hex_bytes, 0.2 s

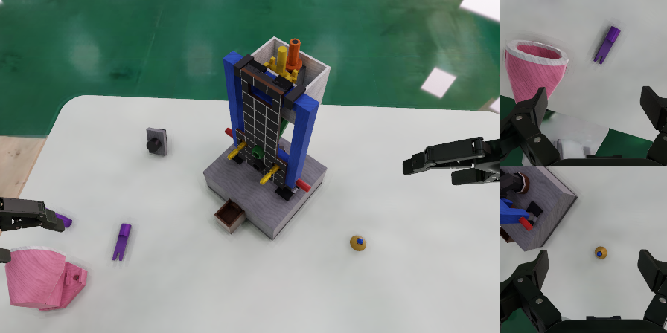R 262 427 220, -36 89 27, 93 37 -1, 92. L -355 477 134, 19 97 11, 88 -22 42, 94. Camera 651, -3 87 49, 100 3 0

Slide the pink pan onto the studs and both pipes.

8008008008008008000428116FC82C8FB7DF948008
